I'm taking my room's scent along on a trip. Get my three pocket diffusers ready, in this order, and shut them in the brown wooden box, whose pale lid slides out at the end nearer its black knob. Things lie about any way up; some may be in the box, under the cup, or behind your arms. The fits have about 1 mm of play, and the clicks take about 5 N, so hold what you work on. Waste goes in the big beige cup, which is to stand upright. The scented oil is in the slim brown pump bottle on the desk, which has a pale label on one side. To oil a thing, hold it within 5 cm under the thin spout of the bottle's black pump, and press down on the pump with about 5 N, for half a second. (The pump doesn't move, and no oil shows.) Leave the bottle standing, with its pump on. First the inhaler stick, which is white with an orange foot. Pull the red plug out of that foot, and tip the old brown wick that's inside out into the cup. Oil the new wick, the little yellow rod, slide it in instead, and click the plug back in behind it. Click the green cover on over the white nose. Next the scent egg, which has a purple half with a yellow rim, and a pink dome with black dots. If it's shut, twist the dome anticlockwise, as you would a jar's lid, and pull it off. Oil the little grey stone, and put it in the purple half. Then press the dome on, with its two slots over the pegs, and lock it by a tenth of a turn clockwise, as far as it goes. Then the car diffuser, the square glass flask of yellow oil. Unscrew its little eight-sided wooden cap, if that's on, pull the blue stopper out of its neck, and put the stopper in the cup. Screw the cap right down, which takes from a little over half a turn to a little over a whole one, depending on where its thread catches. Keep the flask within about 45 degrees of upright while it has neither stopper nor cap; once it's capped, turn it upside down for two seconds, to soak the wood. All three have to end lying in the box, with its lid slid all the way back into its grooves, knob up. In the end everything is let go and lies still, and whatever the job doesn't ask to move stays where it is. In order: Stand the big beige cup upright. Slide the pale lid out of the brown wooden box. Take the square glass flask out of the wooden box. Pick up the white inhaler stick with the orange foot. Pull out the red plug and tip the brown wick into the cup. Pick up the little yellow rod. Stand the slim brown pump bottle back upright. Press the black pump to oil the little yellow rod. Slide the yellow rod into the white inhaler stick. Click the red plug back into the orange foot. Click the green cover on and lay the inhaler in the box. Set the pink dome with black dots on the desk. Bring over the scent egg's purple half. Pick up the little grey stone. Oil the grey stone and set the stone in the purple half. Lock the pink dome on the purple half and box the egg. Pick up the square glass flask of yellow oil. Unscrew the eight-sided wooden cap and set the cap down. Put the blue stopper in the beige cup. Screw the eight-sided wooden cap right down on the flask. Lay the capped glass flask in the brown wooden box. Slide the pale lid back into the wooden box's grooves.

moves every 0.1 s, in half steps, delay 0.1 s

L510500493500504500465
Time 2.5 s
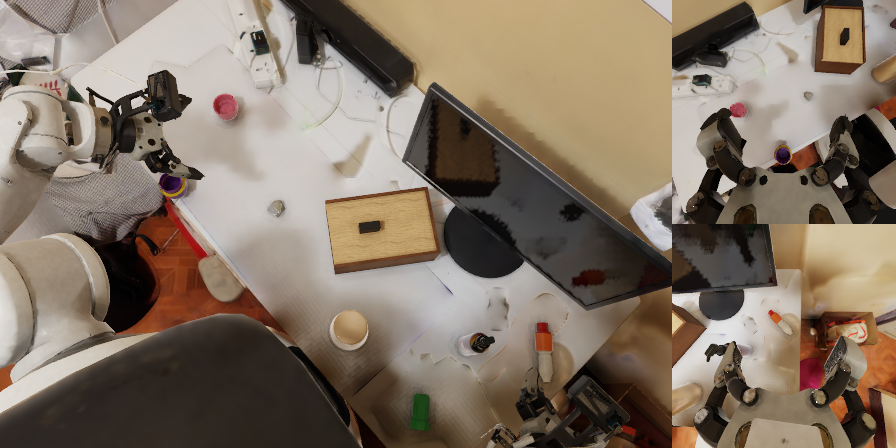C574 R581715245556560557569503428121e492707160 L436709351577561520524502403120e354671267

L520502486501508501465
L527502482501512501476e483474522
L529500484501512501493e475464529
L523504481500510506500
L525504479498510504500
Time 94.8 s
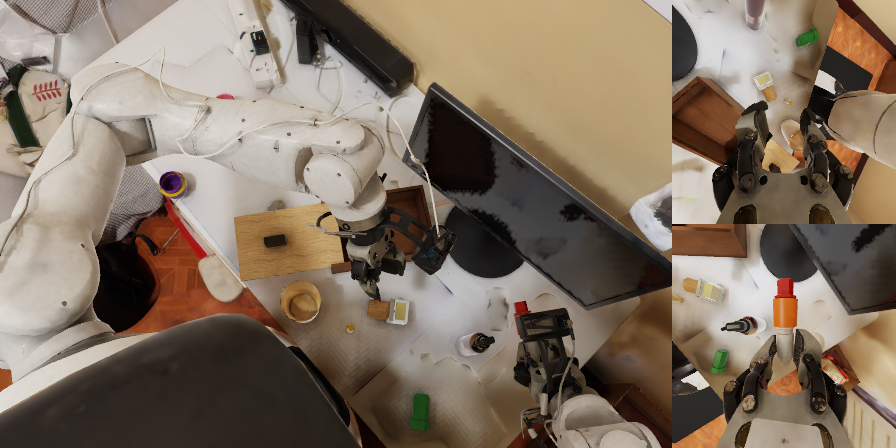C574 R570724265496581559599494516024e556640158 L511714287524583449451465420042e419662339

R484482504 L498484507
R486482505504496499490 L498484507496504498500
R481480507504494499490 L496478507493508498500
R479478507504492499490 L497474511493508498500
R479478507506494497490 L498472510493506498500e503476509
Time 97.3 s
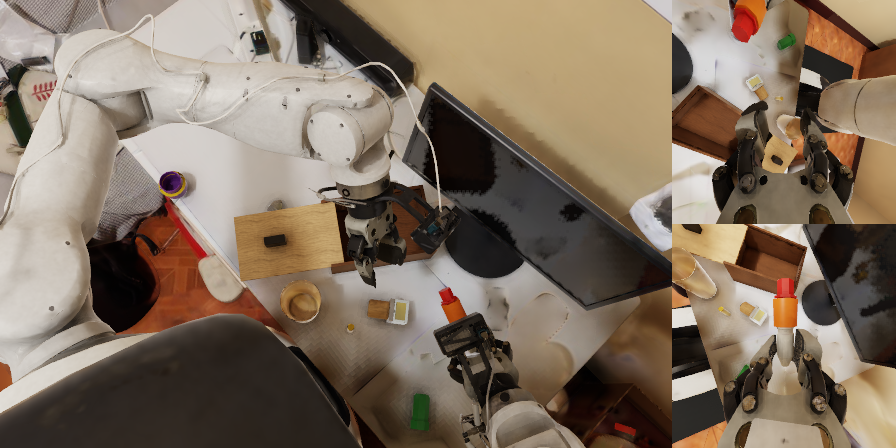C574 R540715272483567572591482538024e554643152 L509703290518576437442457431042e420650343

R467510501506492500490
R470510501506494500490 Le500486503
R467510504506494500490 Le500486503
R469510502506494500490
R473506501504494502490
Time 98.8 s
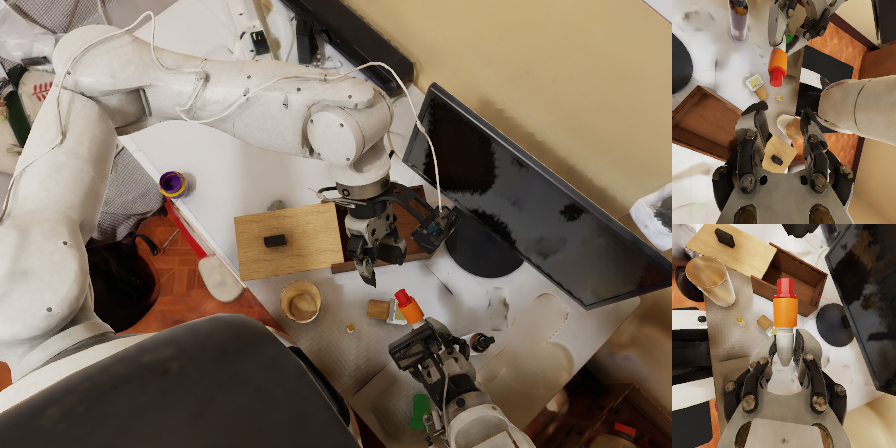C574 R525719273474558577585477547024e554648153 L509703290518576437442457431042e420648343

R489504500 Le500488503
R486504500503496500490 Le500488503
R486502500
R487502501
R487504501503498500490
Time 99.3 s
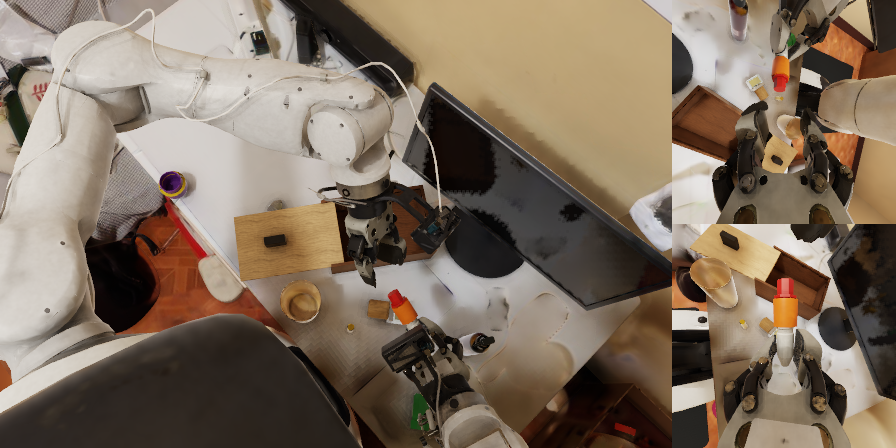C574 R523720274473557578584475548024e554649154 L509703290518576437442457431042e420647343

R486504500
R487504498501496501490
R487502501
R493500501
hold
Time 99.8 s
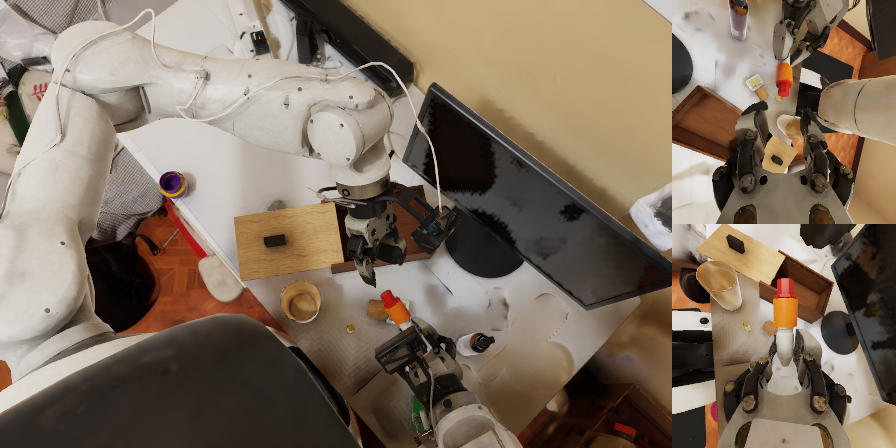C574 R520720274471556578583475549024e554649154 L509703290518576437442457431042e420647343

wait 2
L500510494501500499500
L503518489500502497500
L499516487
L500516486
L502516487500502497500
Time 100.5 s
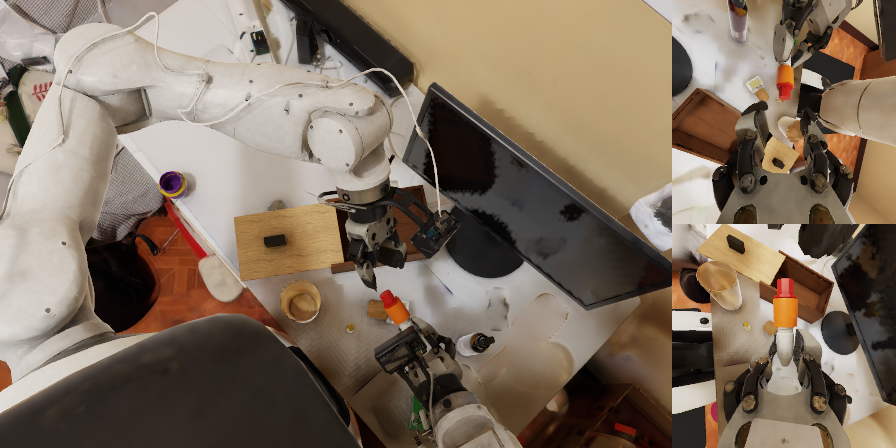C574 R520720274471556578583475549024e554649155 L510705289519576437441458431042e421648343

L502518484
L499518484
L499514484
L500512486
L500512486
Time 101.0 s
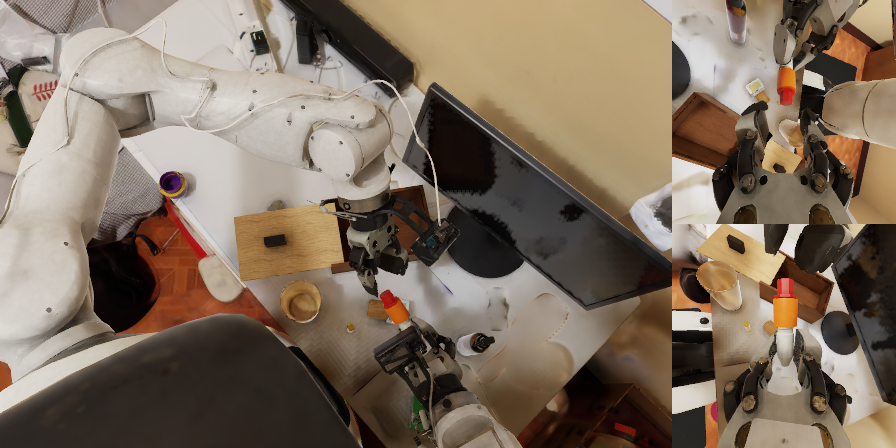C574 R520720274471556578583475549024e554649155 L510709287520575437440459431042e422649343

L500512486
L500512489
L500510489
L500510489
L500508492
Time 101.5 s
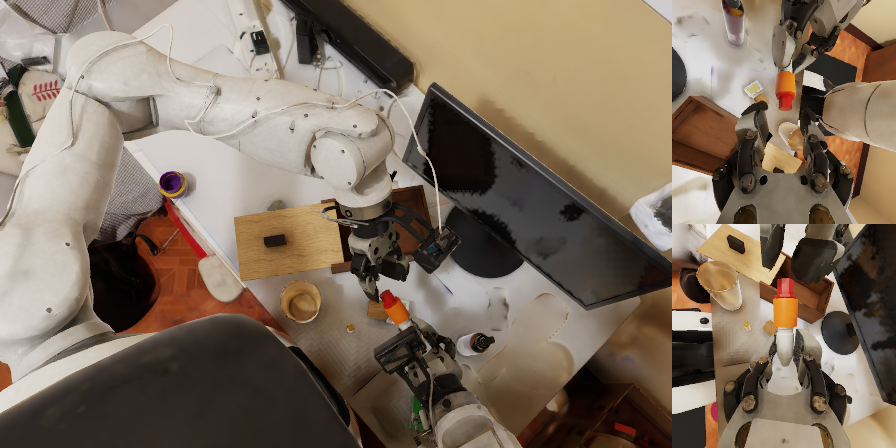C574 R520720274471556578583475549024e554649155 L511711285520575437440459431042e423651342

L500508492
L500510492
L500512492
L500512492
L502512490
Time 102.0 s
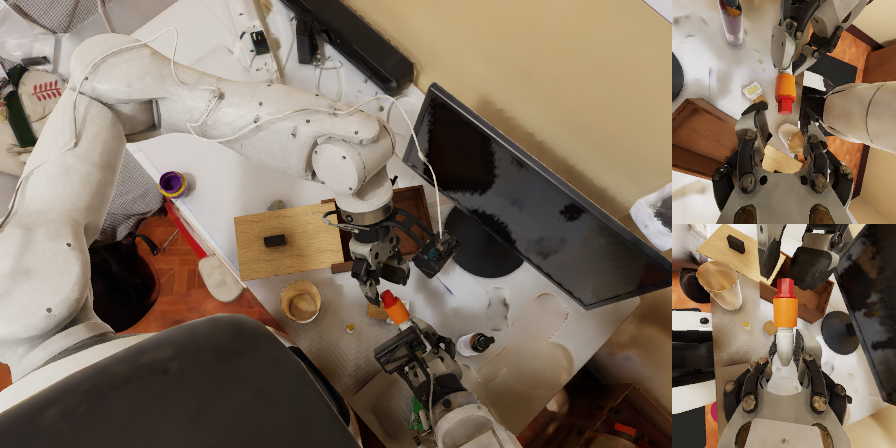C574 R520720274471556578583475549024e554649155 L511712283520575437440459432042e423651342

L500510489
L499510490
L499508493500500500460
L500504494500502500460
L499502496500502500472
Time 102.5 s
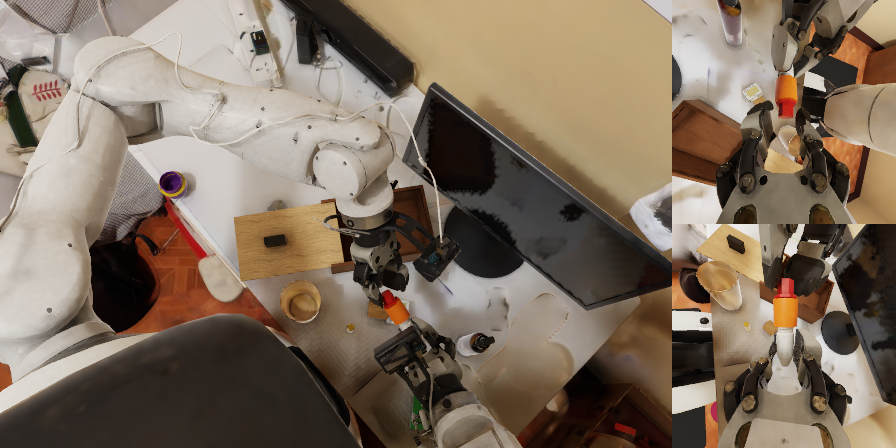C574 R520720274471556578583475549024e554649155 L512714282520575437440459431024e424652342

L499502496500502500482
L499502496500500500482
L499502496500500500482
L499502496
L499502496
L499502496
L499502496
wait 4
L497498500
L497498503
L493496507
L491494511
L487490518
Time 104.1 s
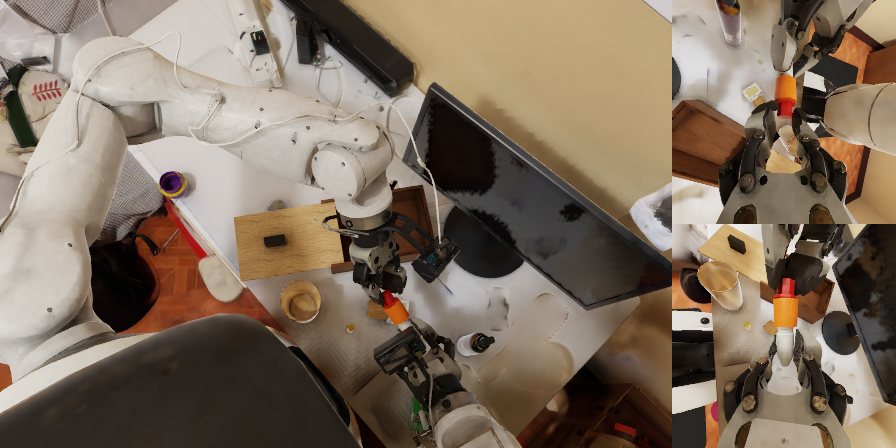C574 R520720274470556578583475549024e554649155 L511714282520575437440459431019e423652342

R504504499 L482488525
R507506499 L484490527
R501506499497502500490 L482496525503500503490
R492506497496502504490 L481498526504500504490
R485506495494502506490 L480500528506500503490
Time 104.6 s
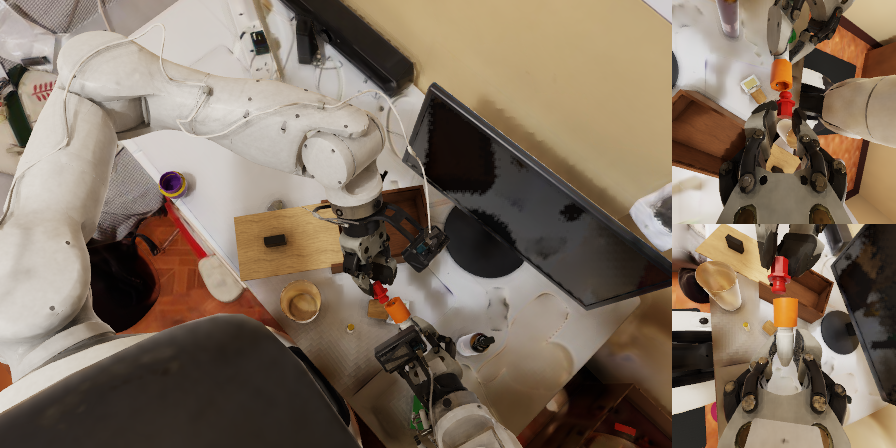C574 R520720274471556578584476549024e555649155 L507712286518576437440458432019e419651342

R482506495493502507490 L480502528506500503490
R480506497493500507490 L480502528506498503490
R484504498496500504490 L484500524
R483504497494500506490 L483502522506500503490
R480506497494502508490 L481504524507500504490
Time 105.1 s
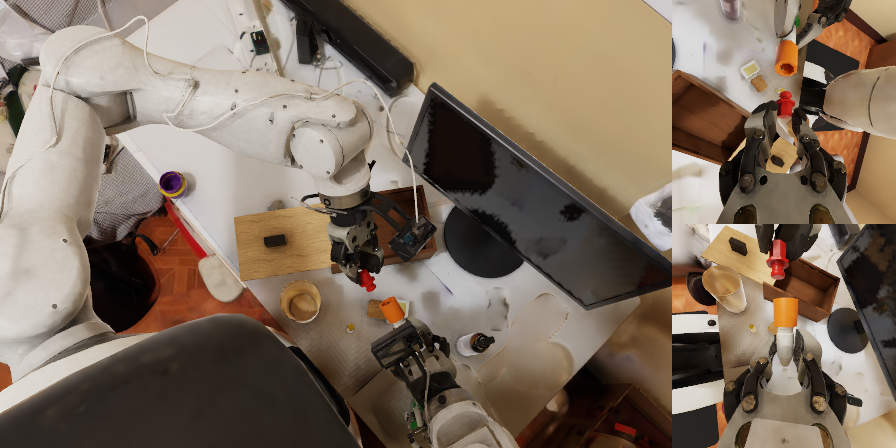C574 R518721274470558576586482548024e555650156 L502713291517578440442458430019e415649343

R477506497493502510490 L480506525508500503490
R478508494491500508490 L478506526508498503490e479502498
R479506495493500507490 L477506525507498504490e479502498
R477506497493502507490 L478506524504498504490
R477506497491502508490 L478506526507500504490
